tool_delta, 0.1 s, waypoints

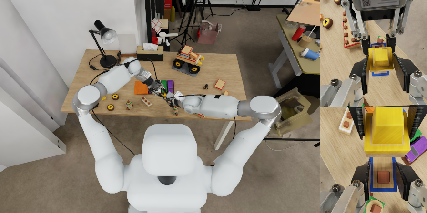R 50 1038 739, -36 71 61, 57 -35 75, 31. L 25 981 730, 62 77 -11, -57 35 -74, 31. Camera 1177, 0 84 55, 100 1 0

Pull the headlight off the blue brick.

R488517498500499500488 L483507489501500500488
